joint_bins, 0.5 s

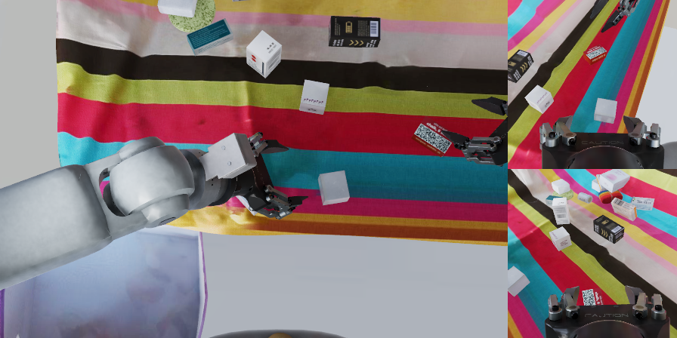R joints -65 32 24 104 32 -33 -38, 467 -264 106, 50 50 -71, 70 -71 -1, 68. L joints 2 -36 54 -119 -59 40 3, 377 -12 123, 22 -61 -76, -94 -35 0, 77. Camera 100 48 1222, 25 0 -97, 0 -100 0

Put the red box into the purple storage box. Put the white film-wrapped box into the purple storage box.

146 110 101 120 129 138 118 171 100 108 162 151 136 116 149 191
